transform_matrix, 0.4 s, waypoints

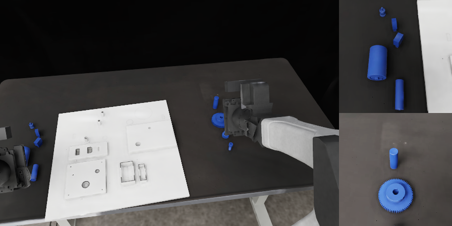R 376 -253 84, 78 0 -63, 0 -100 -1, 33. L 284 341 87, 73 4 -68, 4 -100 -1, 51. Camera -117 0 707, 68 -9 -73, -14 -99 -1
right matrix: 0.628 -0.005 0.778 0.376 -0.008 -1.000 0.000 -0.253 0.778 -0.006 -0.628 0.084; gripper: 0.033
left matrix: 0.680 0.044 0.732 0.284 0.022 -0.999 0.040 0.341 0.733 -0.012 -0.680 0.087; gripper: 0.051

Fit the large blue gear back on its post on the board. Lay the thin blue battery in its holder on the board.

right matrix: 0.628 -0.007 0.778 0.376 -0.005 -1.000 -0.005 -0.253 0.778 -0.001 -0.628 0.085; gripper: 0.034
left matrix: 0.701 0.049 0.711 0.267 0.036 -0.999 0.034 0.335 0.712 0.002 -0.702 0.077; gripper: 0.052
